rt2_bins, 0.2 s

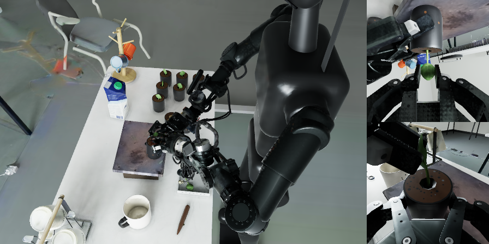R 436 57 131, 59 74 -32, 79 -62 0, 63. L 415 58 206, 64 -58 -50, 72 68 12, 27. Camera 240 753 1057, 8 -67 -73, -99 -12 0

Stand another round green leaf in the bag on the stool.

0 128 128 128 128 128 128 104 128 129 120 128 128 128 181
